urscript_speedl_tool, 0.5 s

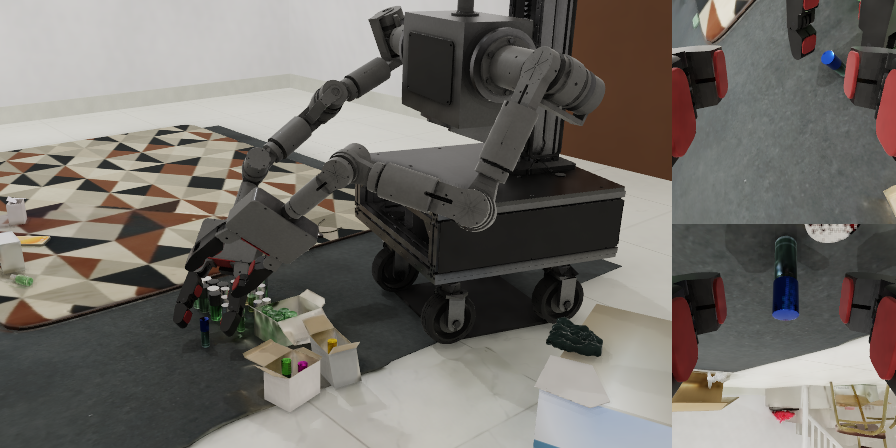R -332 886 1693, -23 68 -70, 95 0 -31, 106. L -285 720 1626, -64 67 38, 76 63 17, 106. Camera 947, 0 34 94, 100 0 0

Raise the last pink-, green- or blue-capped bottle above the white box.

speedl(in_tool([0.006, -0.006, 0.001, 0.02, 0.00, 0.02]), a=5) # right
rq_move(87) # right
speedl(in_tool([0.000, 0.000, 0.000, 0.00, 0.00, 0.00]), a=5) # left
rq_move(1) # left
